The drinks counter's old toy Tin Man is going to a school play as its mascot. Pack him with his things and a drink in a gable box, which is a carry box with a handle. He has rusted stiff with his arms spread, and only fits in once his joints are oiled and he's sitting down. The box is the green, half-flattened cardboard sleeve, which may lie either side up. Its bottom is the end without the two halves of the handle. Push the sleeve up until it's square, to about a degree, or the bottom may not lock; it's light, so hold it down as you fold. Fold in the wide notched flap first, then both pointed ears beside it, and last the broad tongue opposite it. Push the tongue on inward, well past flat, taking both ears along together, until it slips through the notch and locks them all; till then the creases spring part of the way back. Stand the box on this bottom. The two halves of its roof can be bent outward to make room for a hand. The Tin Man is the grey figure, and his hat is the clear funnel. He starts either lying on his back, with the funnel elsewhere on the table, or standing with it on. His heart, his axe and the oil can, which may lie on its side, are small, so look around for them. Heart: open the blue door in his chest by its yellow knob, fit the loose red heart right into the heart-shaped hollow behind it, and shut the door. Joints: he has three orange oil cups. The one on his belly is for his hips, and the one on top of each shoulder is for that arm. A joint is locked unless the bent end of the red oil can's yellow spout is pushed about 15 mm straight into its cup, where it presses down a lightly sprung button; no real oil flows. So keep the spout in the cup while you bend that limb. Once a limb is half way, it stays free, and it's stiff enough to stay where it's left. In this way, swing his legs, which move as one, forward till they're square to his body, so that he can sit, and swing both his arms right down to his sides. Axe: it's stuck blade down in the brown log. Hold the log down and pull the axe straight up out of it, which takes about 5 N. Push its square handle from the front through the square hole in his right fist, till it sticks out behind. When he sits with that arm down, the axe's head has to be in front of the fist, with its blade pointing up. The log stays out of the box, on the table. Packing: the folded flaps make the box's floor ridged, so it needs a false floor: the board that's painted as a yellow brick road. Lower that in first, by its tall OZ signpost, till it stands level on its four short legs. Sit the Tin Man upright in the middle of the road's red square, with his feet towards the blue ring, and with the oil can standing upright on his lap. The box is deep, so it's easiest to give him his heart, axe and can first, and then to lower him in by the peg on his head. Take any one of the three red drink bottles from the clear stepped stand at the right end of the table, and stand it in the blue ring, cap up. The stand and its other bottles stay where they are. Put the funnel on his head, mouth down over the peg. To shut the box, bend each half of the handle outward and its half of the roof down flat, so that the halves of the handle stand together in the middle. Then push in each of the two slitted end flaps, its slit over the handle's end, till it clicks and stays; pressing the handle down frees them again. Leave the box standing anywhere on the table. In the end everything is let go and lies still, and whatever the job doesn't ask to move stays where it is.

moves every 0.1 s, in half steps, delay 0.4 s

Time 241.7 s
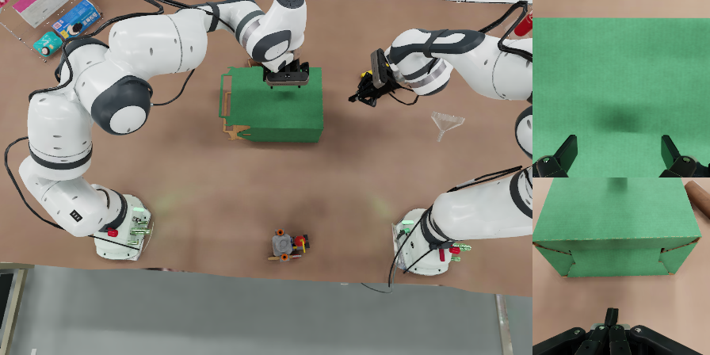C575 R576750389443582500501501600000e630614304 L514737397505599488401504490084e417639335

L423496571442432464485
L424492569444430463492
L422490569450428461486
L418490567452426459492
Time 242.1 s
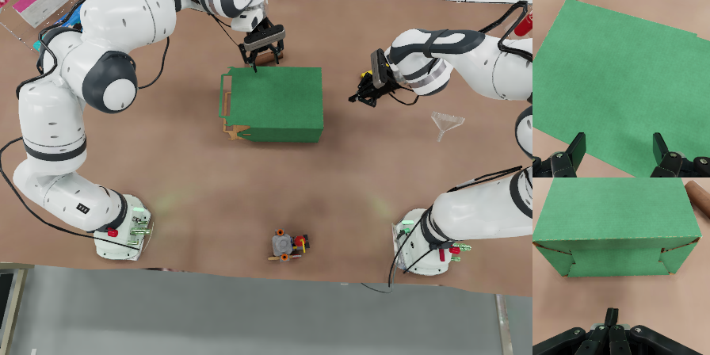C575 R576750389443582500501501600000e630614304 L497733412526590464411507454068e406640345

L420502568457424457485
L421514570464422458492
L433548558471420457492
L443576545475418458500e424498508
